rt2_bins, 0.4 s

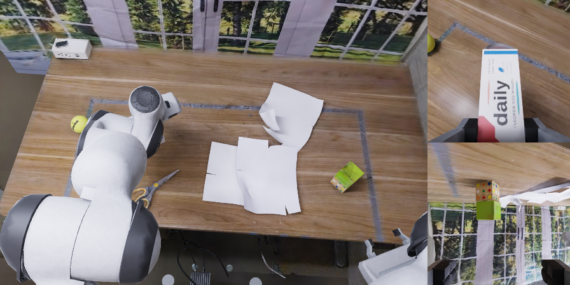R 273 -479 140, 93 37 0, -37 93 0, 77. L 587 220 181, 30 15 -94, 50 -87 2, 34. Camera 68 -6 1128, 44 2 -90, 6 -100 0

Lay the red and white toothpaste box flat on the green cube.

0 128 128 128 128 128 128 1 114 40 132 129 127 88 161
